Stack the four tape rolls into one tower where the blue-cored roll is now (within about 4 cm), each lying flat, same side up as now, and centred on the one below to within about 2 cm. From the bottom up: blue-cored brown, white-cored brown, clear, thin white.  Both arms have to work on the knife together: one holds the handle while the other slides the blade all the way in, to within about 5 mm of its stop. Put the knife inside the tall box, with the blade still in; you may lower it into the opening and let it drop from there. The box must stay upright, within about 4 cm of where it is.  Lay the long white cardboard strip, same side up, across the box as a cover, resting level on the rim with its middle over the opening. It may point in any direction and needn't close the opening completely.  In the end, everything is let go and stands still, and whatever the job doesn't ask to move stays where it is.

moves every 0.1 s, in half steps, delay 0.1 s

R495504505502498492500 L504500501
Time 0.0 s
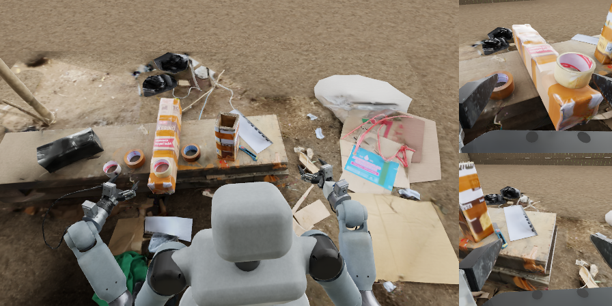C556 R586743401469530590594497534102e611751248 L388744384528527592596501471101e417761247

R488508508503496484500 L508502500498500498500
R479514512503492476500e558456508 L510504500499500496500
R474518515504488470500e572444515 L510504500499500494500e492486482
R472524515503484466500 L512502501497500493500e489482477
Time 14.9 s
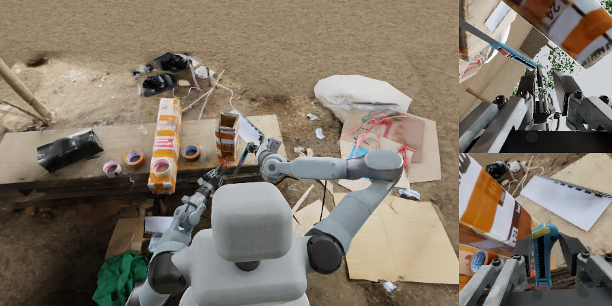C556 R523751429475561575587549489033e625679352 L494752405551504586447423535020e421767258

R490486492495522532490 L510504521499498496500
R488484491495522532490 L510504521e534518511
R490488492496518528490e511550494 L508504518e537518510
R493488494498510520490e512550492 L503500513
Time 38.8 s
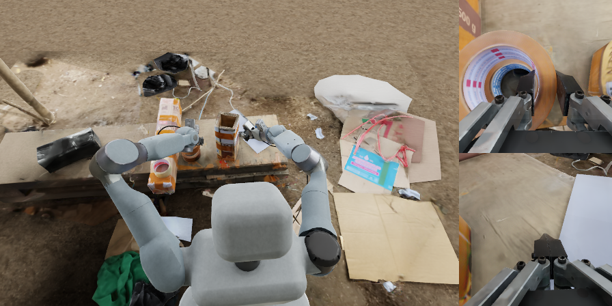C556 R506797483431558543553500585000e577706376 L455772449504584554600498496021e412657347

R500512500 L489538502e488534508
R500510498 L492530500e487530505
R500508500 L496524499
R500506500 L498518500
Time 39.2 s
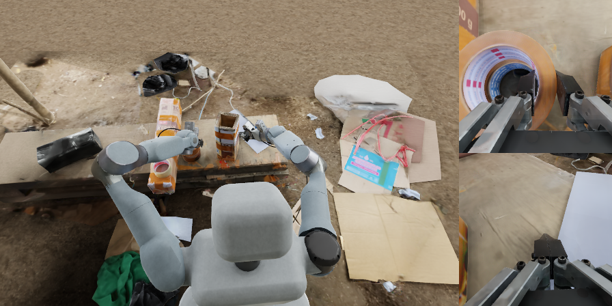C556 R506799483431558543553500585000e577708376 L454778450503584554600498496021e410661348

R500504500 L496518501
R500504500 L496516501
R500504500 L498518500
R500506498e489500502 L498518500
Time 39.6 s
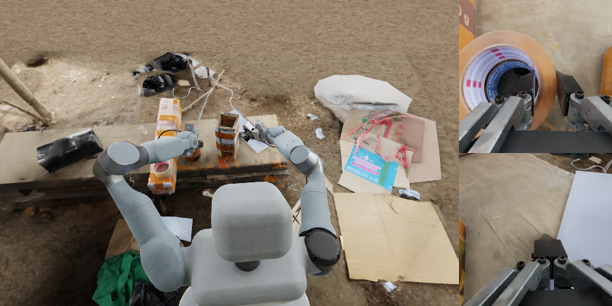C556 R506799483431558543553500585000e576708376 L453780450503584554600498497021e410662349

R500506498e489498502 L498514500
R503506497 L498508500e494512501
R502506498 Le494510499
R502506498
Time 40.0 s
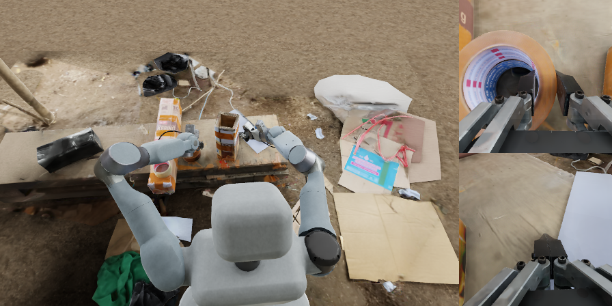C556 R506799483430557543553500585000e575708376 L454782450504584554600498496021e410664349

R502506498 L497502497
R502506498 L497502497
R502504498 L496504499
R502504498
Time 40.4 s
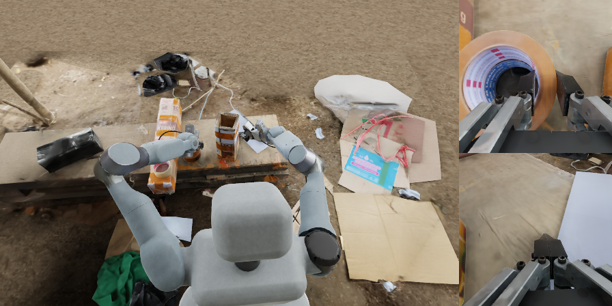C556 R506799483430557543553501585000e575708376 L453782450503584554600498496021e410664349

R500504498
R500504498
R502504498
R502504498
R500504498
R500504498
R506500501 L498502498500500500522
R511498504 L500502498500500500522
R525498507 L500502498500500500518
R535498509 L502498500502500500505
R541498509 L502480490
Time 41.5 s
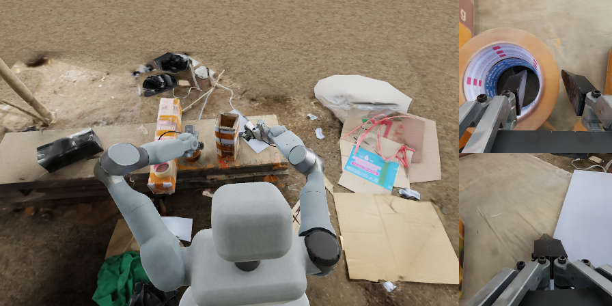C556 R509799483430558543553501585000e576708376 L453783450503584554600498497042e409664348

R540500506500504498500 L501462478
R536500506500506498500 L495446466
R530500502500506500500 L491444455
R526498501500506500500 L490450453e457480452
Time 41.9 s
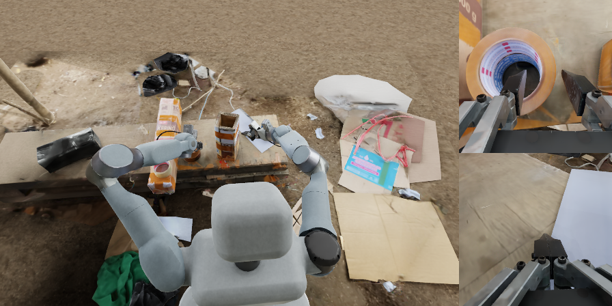C556 R516799484432558545555501583000e580707376 L451774443503584555600499497042e405660343

R526498503500508500500 L488454452498500498500e454488447
R524498503500508500500 L484454450497500495500
R524498503500506500500 L482450449
R523498505500506500500 L478452448498500498500
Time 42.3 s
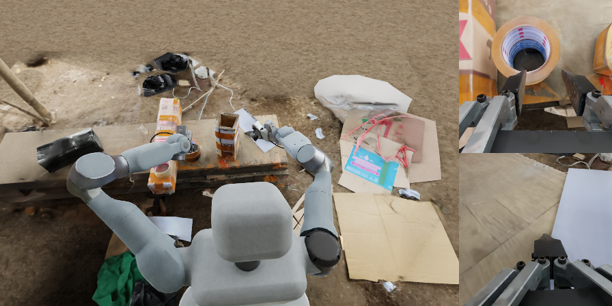C556 R520799485434558548559501580000e583705375 L447765433504584553600497497042e396656331

R527498508500508500500 L478454448
R527498506500510500500 L476452450498500498500e457502434
R527500506500510500500 L476452448e457506432
R523500505500508500500 L477450452
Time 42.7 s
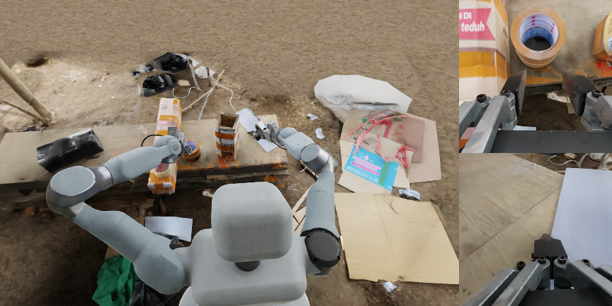C556 R525799486437558552564501577000e586703375 L441756422505586552600496498042e388655318

R525498507500508500500 L477452452
R533498509500510500500 L474456449
R537498510500512500500e508484500 L472458449
R536498512500512500500e506486499 L472466451
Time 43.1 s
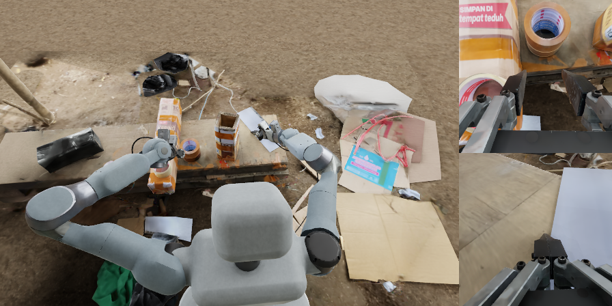C556 R531799487441558556570501572000e589702374 L435747412505585552600496497042e381658304

R536500512500510498500 L471476453504500501500
R538498514500512500500 L469492455e477532434
R538500514500512500500 L471504455502502502500e480534439
R523500509500508500500 L482504472
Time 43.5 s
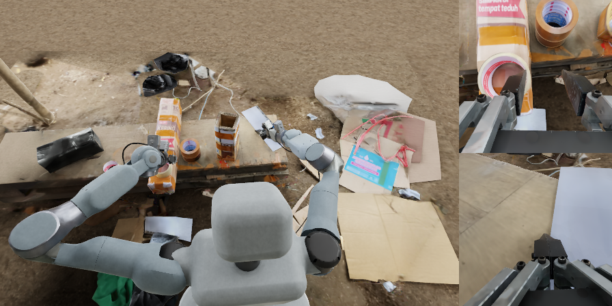C556 R537799490446558561575501566000e590701374 L428746403504585553600497497042e375665291

R519498508500506500500 L487512485
R521498508500508500500 L484520488503502503500
R525498509500508500500 L487526485e496512479
R517498508 L492518488e501492484
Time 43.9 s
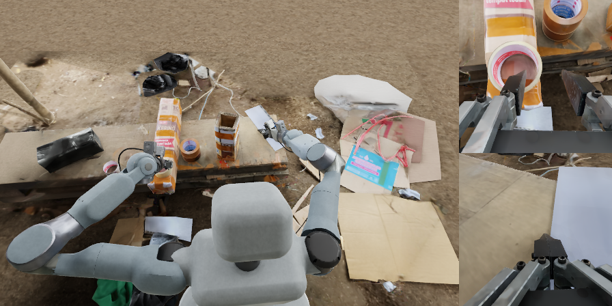C556 R541799491448558563578501563000e591700374 L426750400504584554600498496042e374670286

R515498507500504500500e493494503 L492512498
R515500507502506500500e493492503 L497510505
R511500506 L498512508
R511500504500504498500 L496512507e514456513
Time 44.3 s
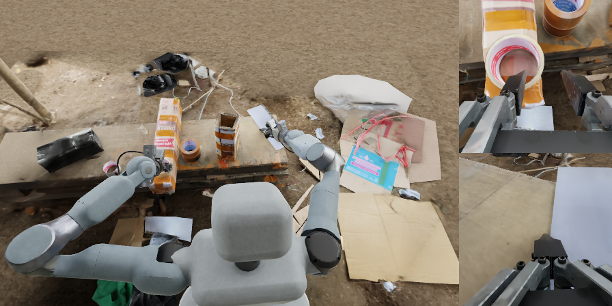C556 R543799492450558564579501561000e590700374 L425752400504584554600498496042e374667286

R513498507 L498512508e517448514
R511498504500504500500 L492510507
R509498504 L495506503
R505498503
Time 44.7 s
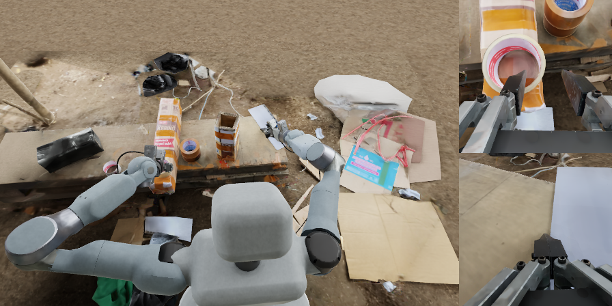C556 R544799493451558565580500560000e590699374 L424754401504584554600498496042e376662288

R503498503 Le504490501
R503498503 Le504490501
R503498503 L500496502
R504500501
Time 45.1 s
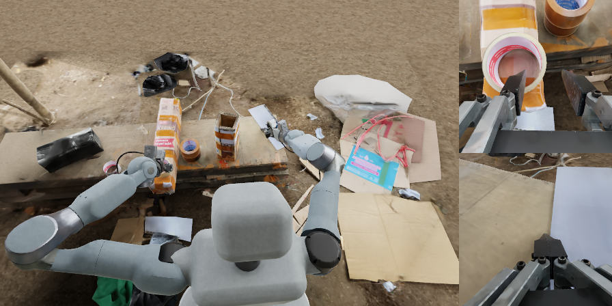C556 R544799493451558565580500559000e590699374 L424755401504584554600498496042e376661288

hold
hold
hold
hold
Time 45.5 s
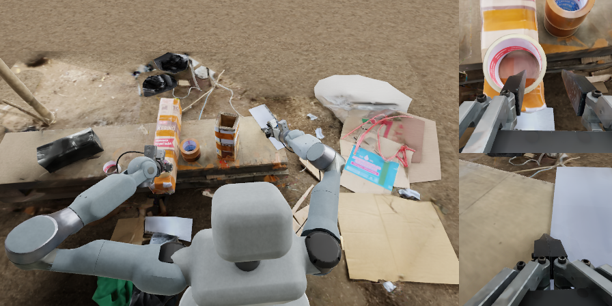C556 R545799493452558566581500559000e591699374 L424754401503584554600498496042e377661289

hold
L500512508
L501524516
L497538522
L499544526e518476551
L497540522e517478546
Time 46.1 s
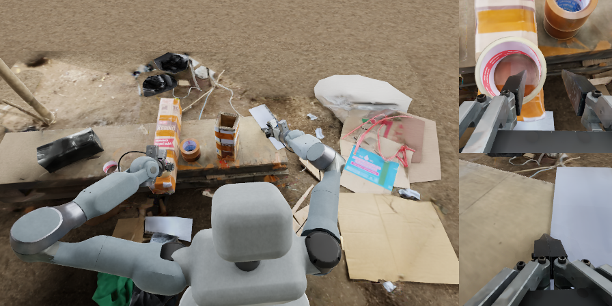C556 R545799493452558566581500559000e591699374 L425760406504584555600498496042e378659295

L496536518
L498522510500500502460
L497508503500500500460
L498500502500500500470
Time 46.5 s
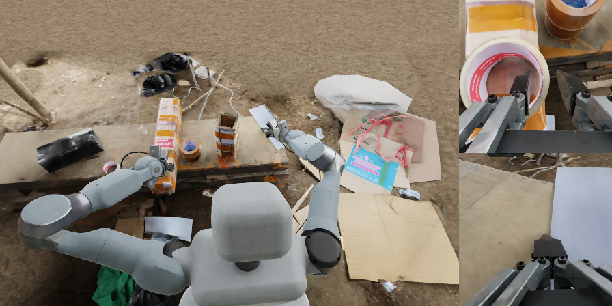C556 R545799493452558566581500559000e591699374 L425765408504584554600498496010e380656300

L498500502500500500490
L498500500500500500490
L498500500500500500490
L500478500
L500456500
L501442504
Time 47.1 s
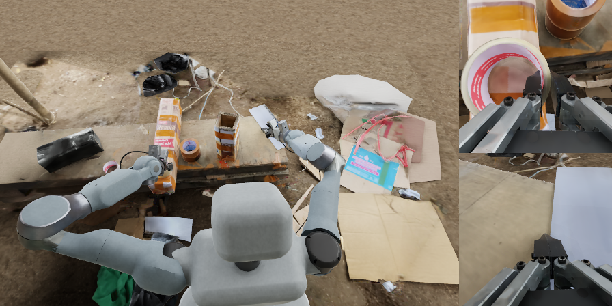C556 R545799493452558566581500559000e591699374 L424761407503584554600498496010e380656299

L501440504
L502464502
L501484504e505488497
Le504490501
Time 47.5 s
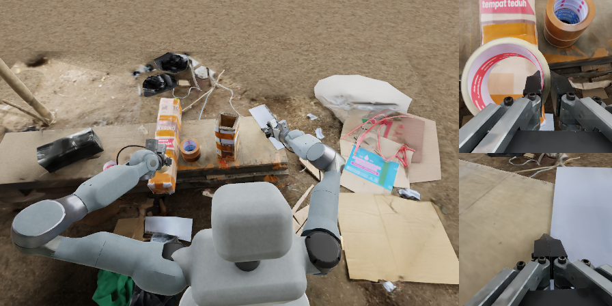C556 R545799493452558566581500559000e591699374 L424754408504584554600498496010e380654296

hold
hold
hold
R498480491 L503482505
R498462481 L507464508
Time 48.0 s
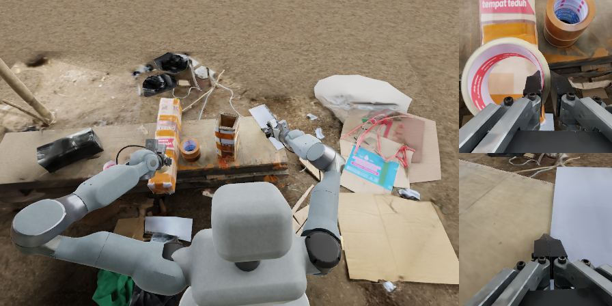C556 R545799492452558565581500559000e593697373 L425753408504584554600498496010e382652297

R511448470499504506500 L517458528
R520444461498508510500 L526464542502502500490e537450538
R530458457496508511500 L530480549e543452550
R528466457495508513500 L528492549502502502490
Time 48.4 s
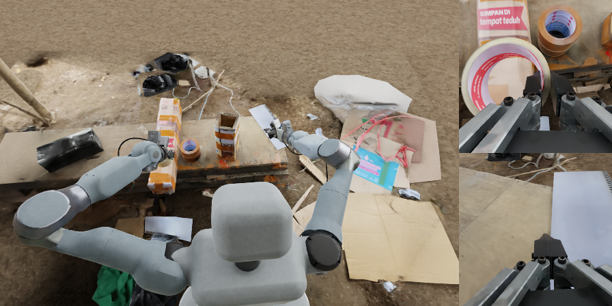C556 R549790484452557566583506555000e601687369 L430746415504584554600498495010e387646302

R535470460496508511500 L531504547
R535472460496508511500 L535510546500502498490
R535470462496510511500 L533516546
R535472460496510511500 L531520547e536494561
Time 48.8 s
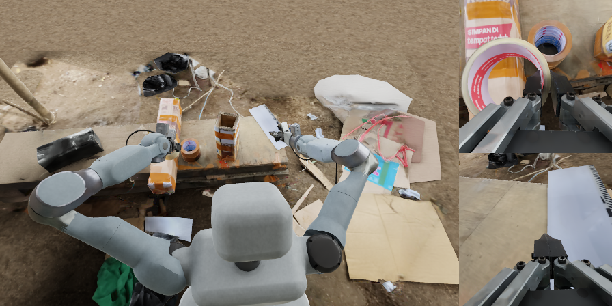C556 R556786475452556567586515549000e612681363 L437747424505583555600497494010e394642313

R533470462498508512500 L531524545e536498561
R535470462498508512500 L531524545
R537470463496510511500 L529528545
R537470463496510511500 L529528547
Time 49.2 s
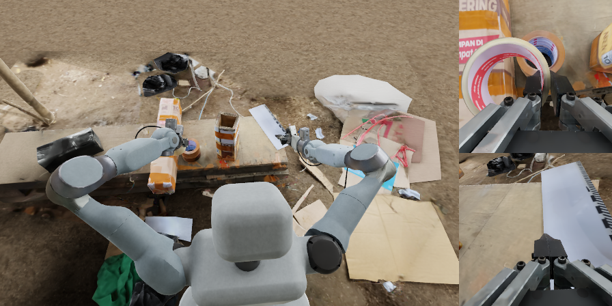C556 R564782466451555568587524543000e622678354 L443752434505583555600497494010e400642325

R535472460496508511500e550494445 L527530545
R535474460496508511500e551498443 L527530545500498502490e519532553
R534470464498510512500 L527532545e516538550
R532468464498510512500 L530536543
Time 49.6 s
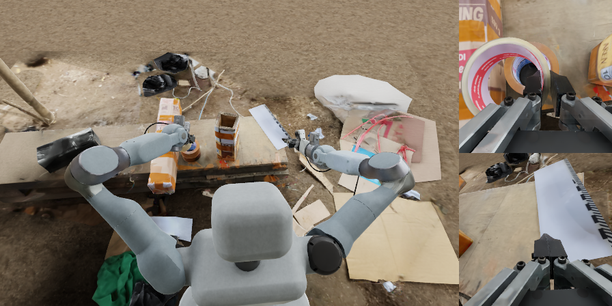C556 R571777457451553569587532536000e631676343 L449757443504583555600498495010e406647335

R537472461496510511500 L523544536498498500490
R537472461496508511500 L518548530
R537472463496508511500 L508550518e502544529
R537472463496510511500 L502548509e490546520
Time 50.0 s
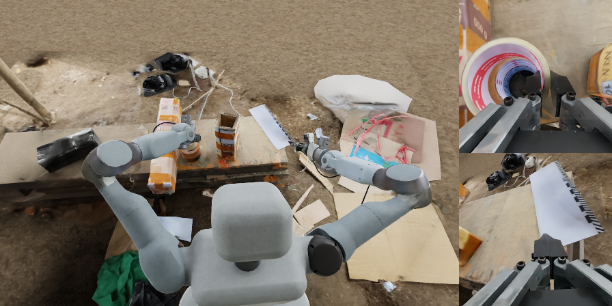C556 R578773448452553570587541529000e639677331 L453766449504584554600499495010e409653343

R535470462498510512500 L500530500
R535470462498508512500 L500510500
R537472463496508511500
R538470465498510512500
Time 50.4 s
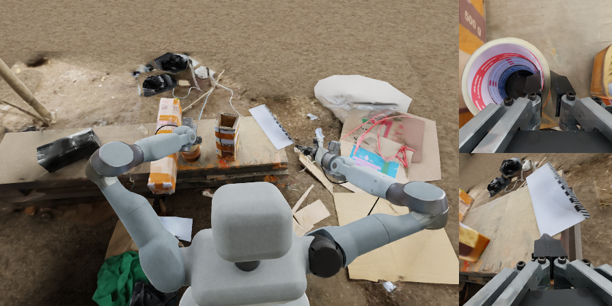C556 R586769439452552571585549522000e646682315 L453770449504584554600498496010e409657345

R536470465498510512500
R536470465498510512500
R536466467498510512500
R533464470499510512500 Le490512498
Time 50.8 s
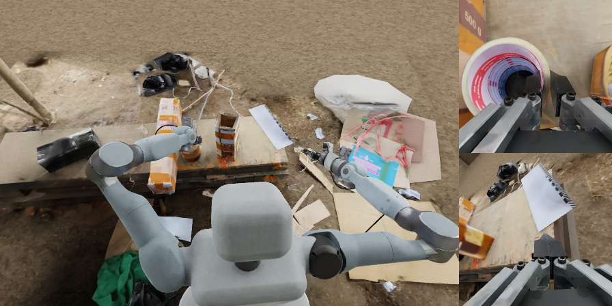C556 R593767430453552571582555514000e650695296 L453770449504584554600498496010e408657345

R521466488502508509500 Le490512498
R519472490501506506500
R522476484501504506500e493524464
R524482483501506506500e493516466
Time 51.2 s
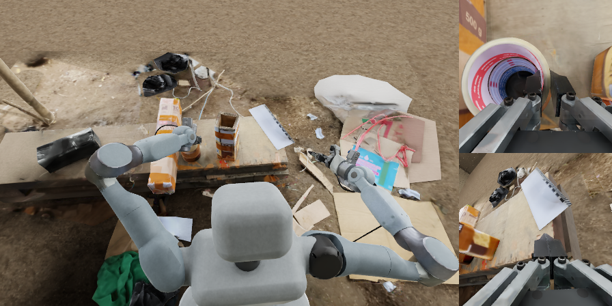C556 R597762426453549573579560510000e649707284 L452770449504584555600498496010e407658345

R517486485499504504500
R515488489499504504500
R514488493
R512490492499504504500
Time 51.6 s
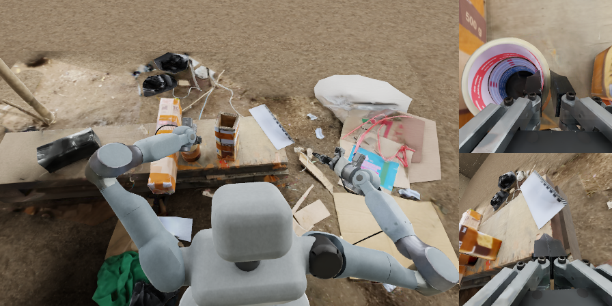C556 R600760422454549574578562508000e648709278 L452770449504584554600498496010e407658345

R511490494e500488490
R511490494500502502500e502484492
R511492494500502502500 Le492510498
R507492497 Le492510498
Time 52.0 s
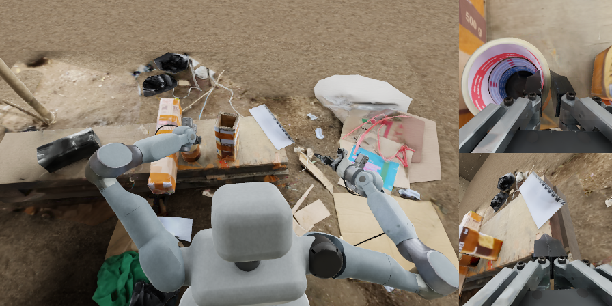C556 R602759421454549574577564506000e648709276 L452770449504584554600498496010e407659345

R504494501
R503494503
R503496503
R503496503
R503498503
R503498503
hold
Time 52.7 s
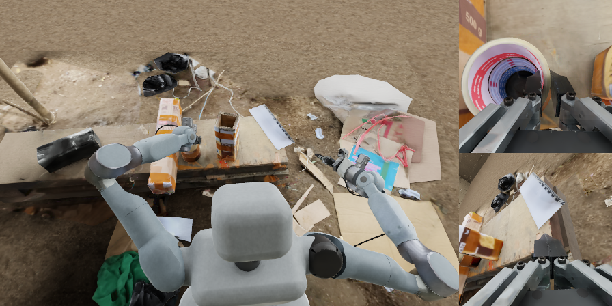C556 R602759420454549574577564505000e648709276 L452770449504584554600498496010e406659344

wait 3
R500502502502500502500 L500500498500498500525
R499506504501502504500 L500502498500498500525
R499514506499504504500 L500500502502500500520
R498516508501504506500 L498492508502500500505
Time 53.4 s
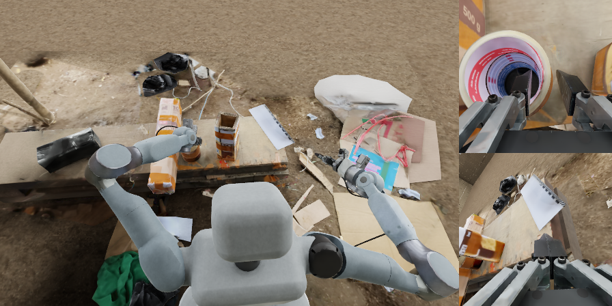C556 R602759422454547575575566505000e648708276 L452771448504584554600498496033e406659344

R498520510502504509500e507478516 L500474492
R500522510502504511500e508476520 L498456479
R498528508500504510500 L490444469
R500530508502504511500 L484444462e457486450
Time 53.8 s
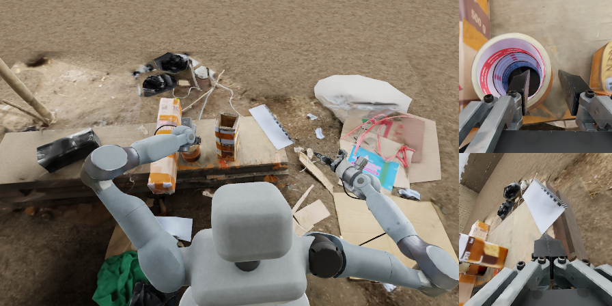C556 R602762424453542578570571504000e649705280 L451764445503584554600498496034e403657340

R499520506501502506500 L487462475e469496465
R501520506501504506514 L479478481
R498516512504506511506 L460480477
R498526510502506511506 L441484477
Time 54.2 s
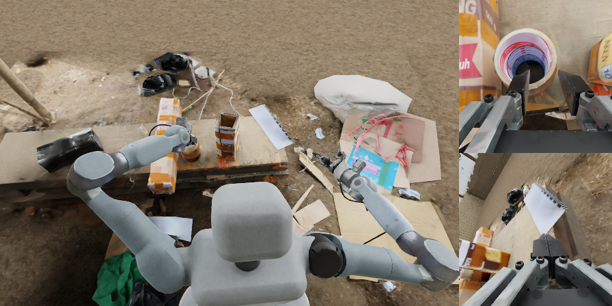C556 R601765427453537580565576504007e650702284 L445758439503584554600498496034e396656332

R498528510502506511500 L443490480
R496526511501504513505 L441496479
R498528510501504513505 L441498481
R500530510502506511508 L440502483
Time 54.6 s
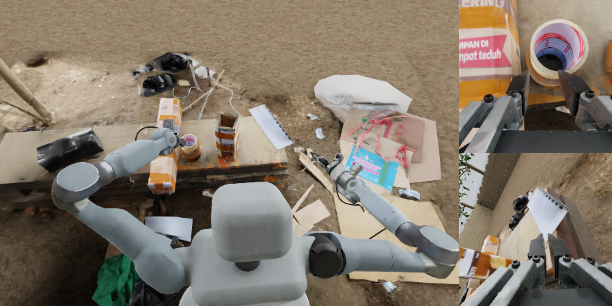C556 R600769430453529583557582503010e650695296 L433757435504584554600498496034e389657323

R498534508500506508506 L440502485
R495540503500504508507 L438504485500498498500
R495538503500504510505 L439504489
R494534507500504510507 L437506489
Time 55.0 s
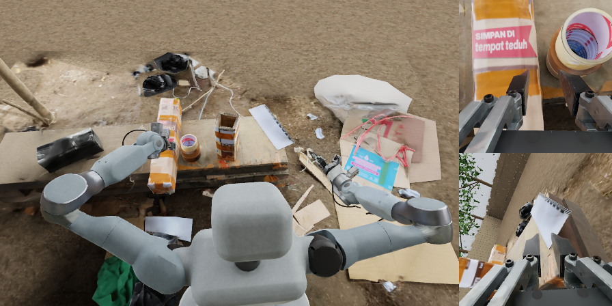C556 R600773433455524586550587502018e648686313 L421759432504584554600497496034e384660315

R494526511502506511505 L437504489e488498469
R492526510502506511508e493530525 L435506488e490496471
R492526509501504513506e496536518 L433506490
R496522511501506513508 L433508488
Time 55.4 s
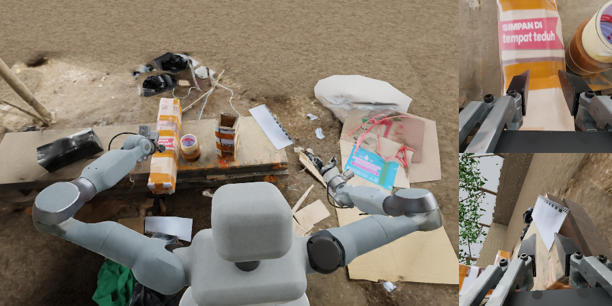C556 R599777435457518588542591502026e645689322 L409761429504584554600497496034e381661309

R493524513502506511505 L435508488500500498500
R491522512502504511507 L435506488500500498505e494496478
R494524511502504511505e500544498 L433508488500498500505e499488484
R493520513501506513507 L433506490
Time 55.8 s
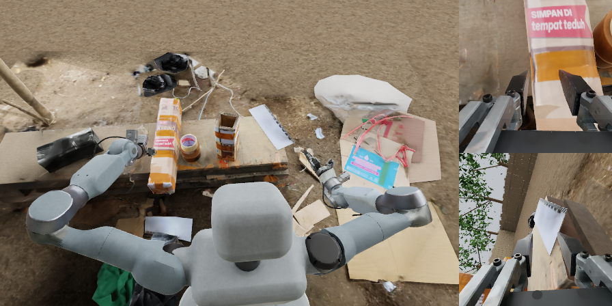C556 R597781439459514590534594502034e644695325 L396763426506584554600496496037e378663304

R493520513501506513505 L435506490
R493520513502506511505 L433508488
R494518511495500503500 L433506488e500492490
R496508507 L459502493e504486499
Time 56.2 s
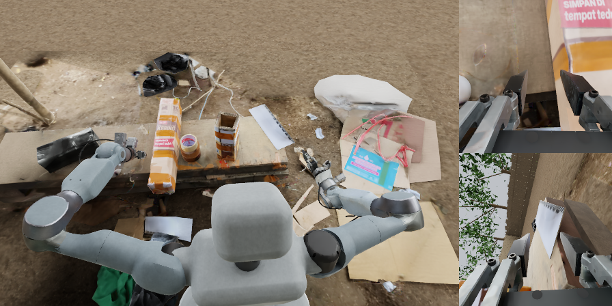C556 R595785441460512591529596500040e643702325 L384765423506584554600495496038e377664301

L480498500
L499494506
L499494504
L499496504
L499496504
hold
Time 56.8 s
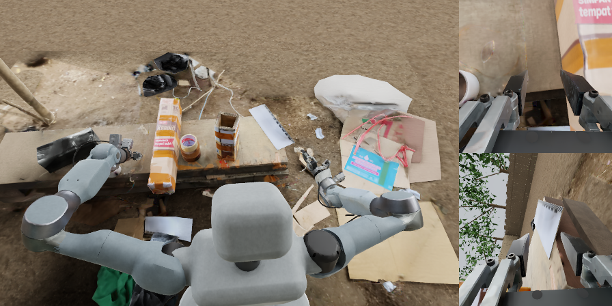C556 R595785441460512591529596500040e643702325 L382765423505584554600496496038e378662301

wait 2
R504496501e500498498
R516488501500500498500e506490491
R534476503499500494500e511480478
R551464503498502489500e515470466
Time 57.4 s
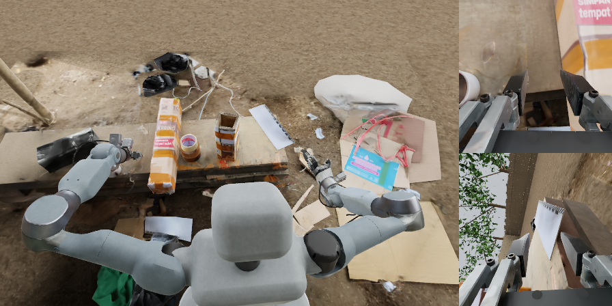C556 R598783442460514591531595499040e644700322 L382765423505584554600496496038e378662301

R563452501501504488500e518464455
R571446495499504487500e520464443
R581448486497506487500e521468429
R584448481499508487500e519478418
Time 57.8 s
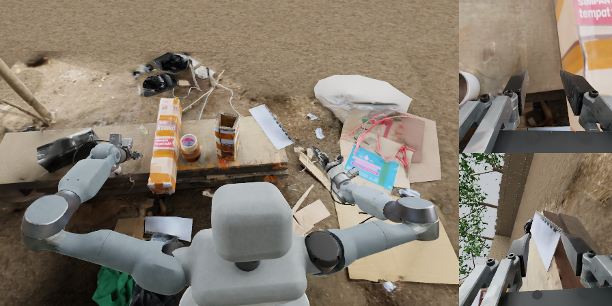C556 R613774441465520591540592496040e648694311 L382765423505584554600496496038e378662301

R582456472496508489500e515490409
R577464465496510491500e511504402
R568474461495512493500e505522401
R548490459495510497500e499546400
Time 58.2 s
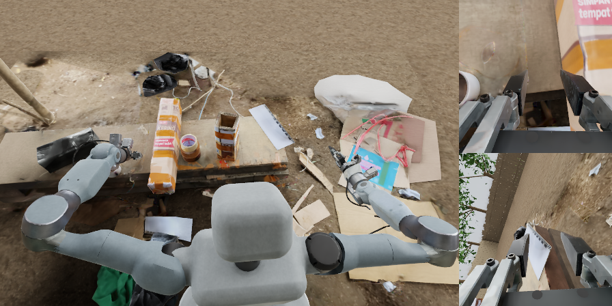C556 R630768433473526593547587489040e650695292 L382765423505584554600496496038e378662301

R527504461494510501500e490570404
R502512470495508505500e483584419
R475516482496504507500e474594437
R455520492498500508500e467604454
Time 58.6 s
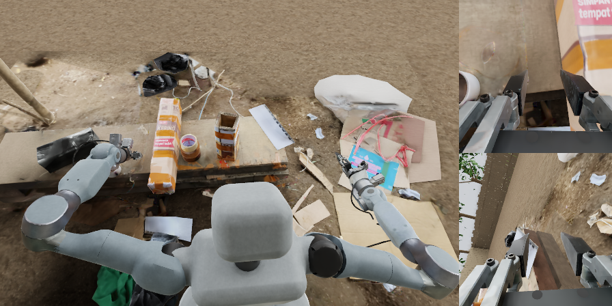C556 R633772426478532592546587481040e647710276 L382765423505584554600496496038e378662301

R433518506498498508500e461608473
R416514519500496508500e457608491
R402504528502492509500e454604507
R399498534503492507500e453594519
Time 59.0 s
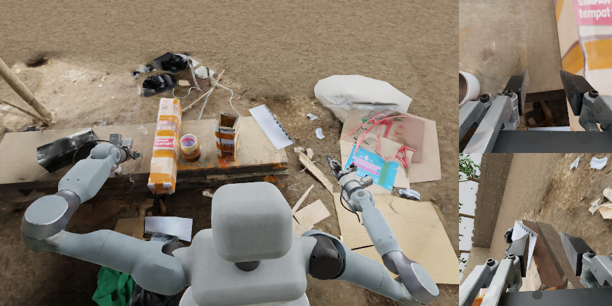C556 R618778428474533591543588480040e639730272 L382765423505584554600496496038e378662301

R402488538505492505500e456582525
R407482535505490505500e461568531
R422480530503492505500e467554530
R440482524503494503500e475538523
